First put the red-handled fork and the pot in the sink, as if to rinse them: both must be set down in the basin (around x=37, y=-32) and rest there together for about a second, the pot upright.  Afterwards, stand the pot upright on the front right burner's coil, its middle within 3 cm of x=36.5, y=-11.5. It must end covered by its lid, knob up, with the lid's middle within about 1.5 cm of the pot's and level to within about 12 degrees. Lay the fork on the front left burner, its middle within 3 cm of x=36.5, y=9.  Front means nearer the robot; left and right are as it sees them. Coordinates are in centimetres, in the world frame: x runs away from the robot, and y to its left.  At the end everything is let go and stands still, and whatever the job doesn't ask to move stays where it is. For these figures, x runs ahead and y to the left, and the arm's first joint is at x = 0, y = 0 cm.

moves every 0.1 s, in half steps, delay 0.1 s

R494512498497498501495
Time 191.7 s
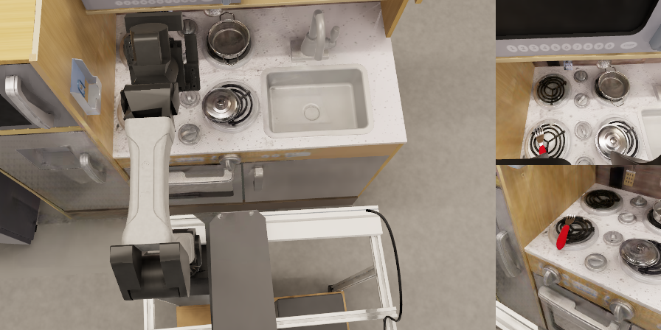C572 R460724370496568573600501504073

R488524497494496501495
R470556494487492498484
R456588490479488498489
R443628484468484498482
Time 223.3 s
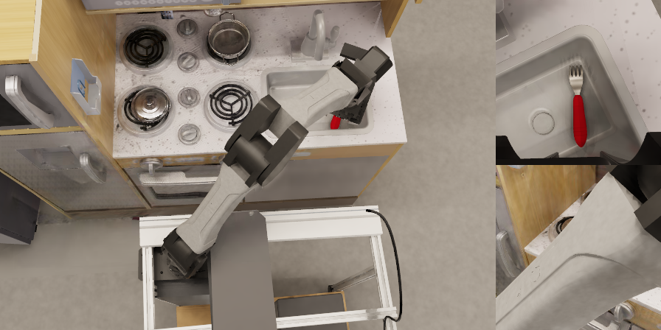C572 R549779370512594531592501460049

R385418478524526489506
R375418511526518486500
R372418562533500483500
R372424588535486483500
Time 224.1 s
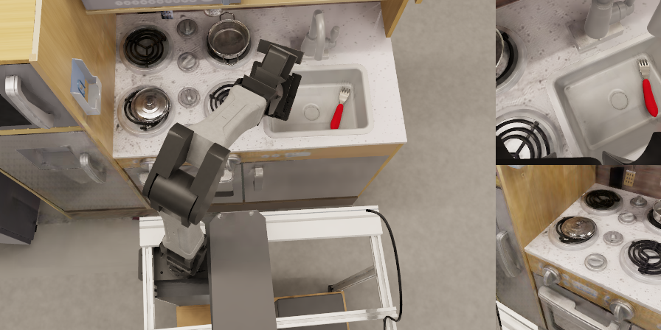C572 R509769375517584551595500468054

R409466634552446494500
R414470625548446496500
R429474597539456499500
R440476573531464501500
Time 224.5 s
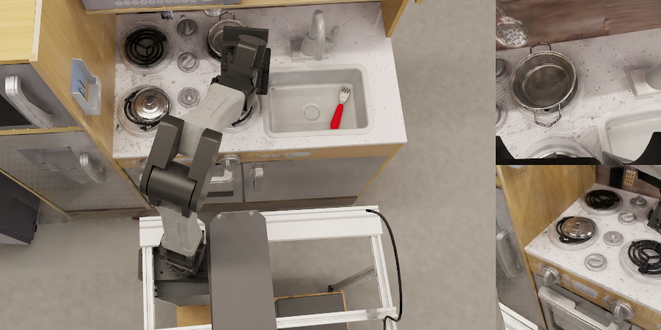C572 R496769392505570571600500492054

R453474548521474502500
R466476533513480502500
R472480520508486503500
R475482512505490503500
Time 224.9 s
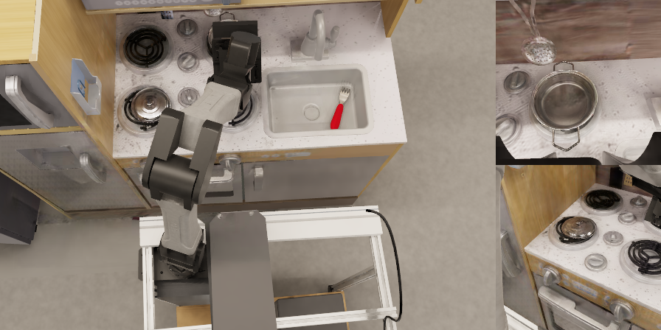C572 R492769398498563578600499503054

R477484509502492504500
R477486509502492504500
R477486506502492504500
R479486506501494503500
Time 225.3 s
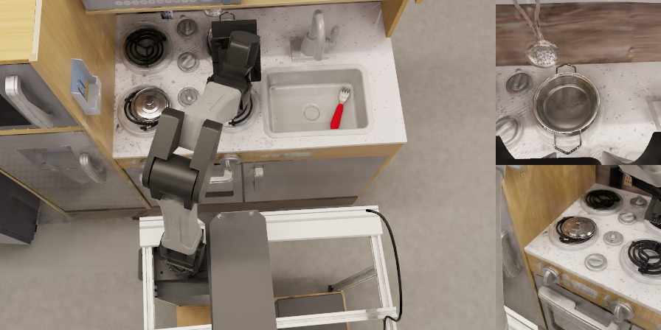C572 R491768398497562578600500504054

R488488504
R495488504
R501488503
R503488502
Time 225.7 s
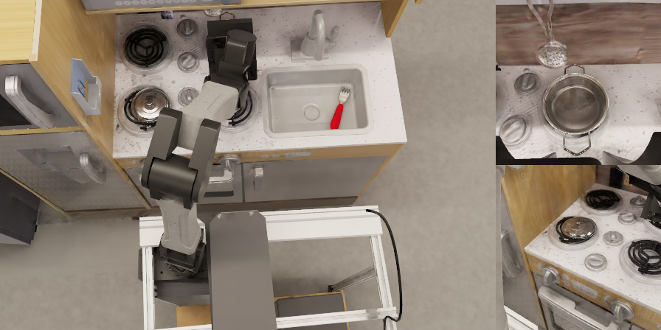C572 R489768399494562578600501507054

R502492501
R501494498
R502494501
R502492501
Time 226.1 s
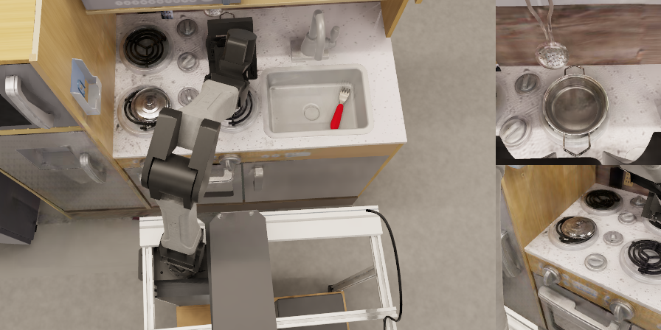C572 R489768399494562578600501507054

R502492501
R502492501
R502494501
R502496501
hold
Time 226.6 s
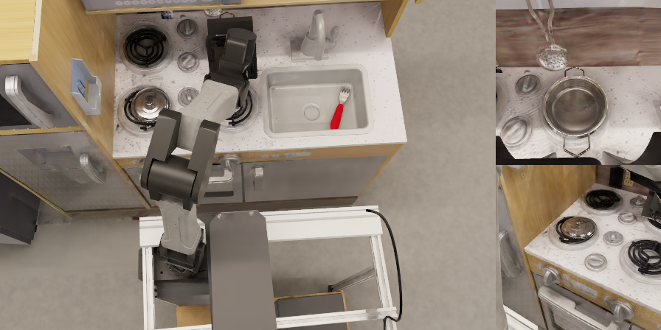C572 R489767399494562578600501507054

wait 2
R501506506
R499512512
R497522519
R497532527
R495540526
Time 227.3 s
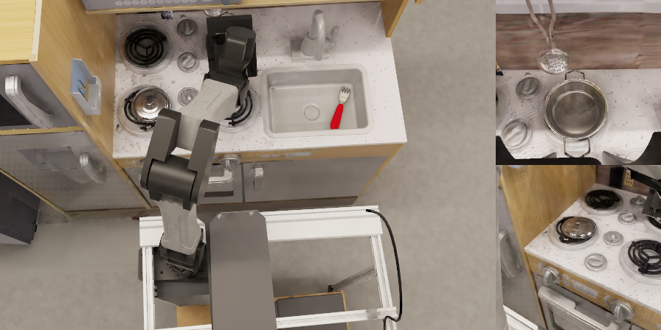C572 R489766400494561579600500507054

R499542519
R502534511
R503526509
R503520509
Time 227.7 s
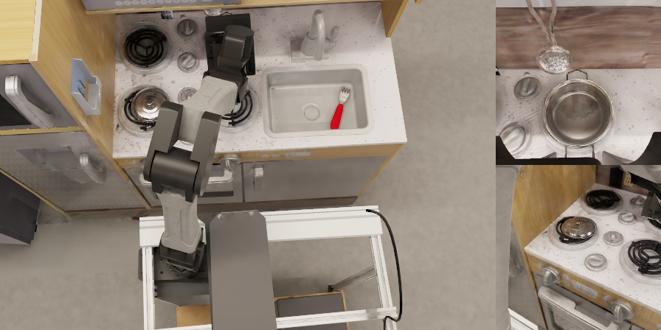C572 R488769402494562579600501508054

R503522507
R503522507
R503524507
R501522503
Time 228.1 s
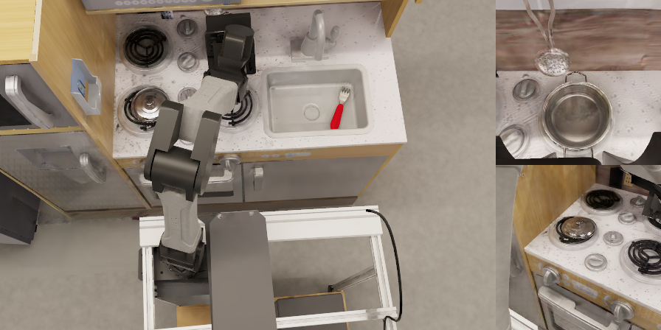C572 R488770403494561579600500507054

R500512500
hold
hold
hold
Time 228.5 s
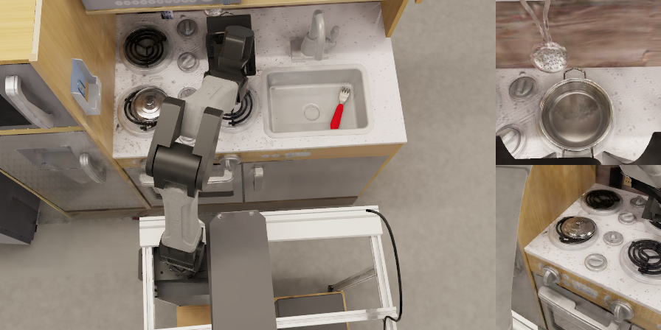C572 R488772403495562579600500506054

hold
hold
R499502497500500500460
R499502497500500500460
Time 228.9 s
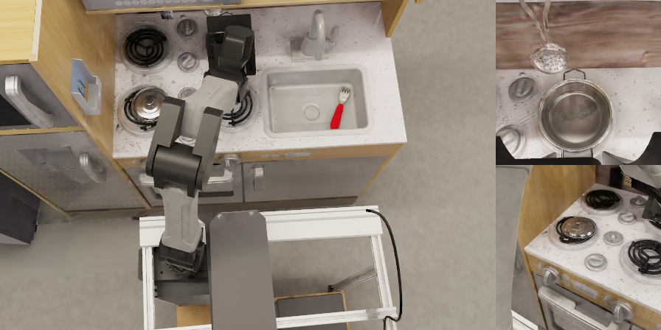C572 R489772404495561579600500506048

R499502497500500500473
R499502497500500500482
R499504497499500502482
R499502497500500500482
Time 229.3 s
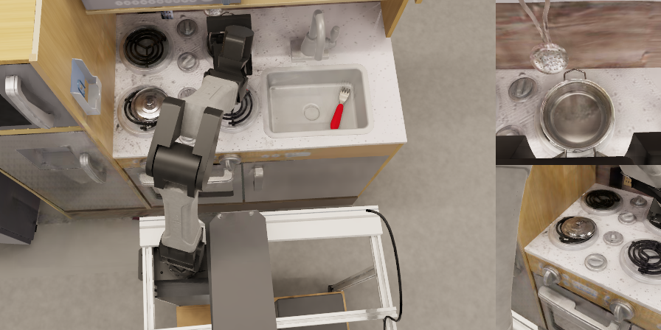C572 R489772404495561579600500506033

hold
hold
hold
hold
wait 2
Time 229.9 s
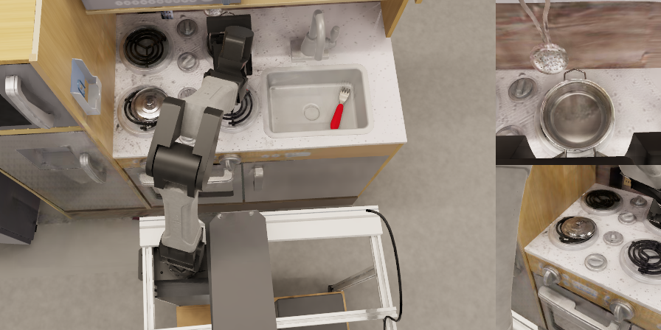C572 R489772404495561579600500506033

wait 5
R499492494
R499482490
R505474474500506500490
R507466461498514499490
R517458446497534501490
